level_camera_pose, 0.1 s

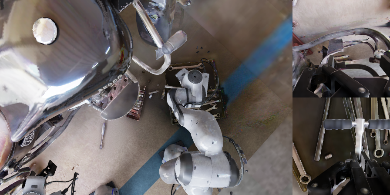R 262 1306 175, 6 100 -4, -16 -3 -99, 15. L -473 1031 -230, -24 88 40, -86 0 -51, 89. Camera 1399, 1 100 10, 100 -1 0
R565827294506600496484497401015 L382758193476588540414500449089

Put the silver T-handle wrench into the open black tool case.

R575830305509600498483499401000
